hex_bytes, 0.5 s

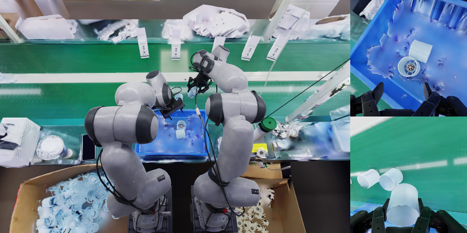R 128 1102 750, -41 89 -21, 90 37 -22, 55. L 24 1099 580, 35 93 -15, -83 23 -50, 78. Camera 1220, 1 89 46, 100 -1 0

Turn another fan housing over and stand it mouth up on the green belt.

8A187A8C65DC7D68C7D4F8B87EA8D666C65F92A1F5
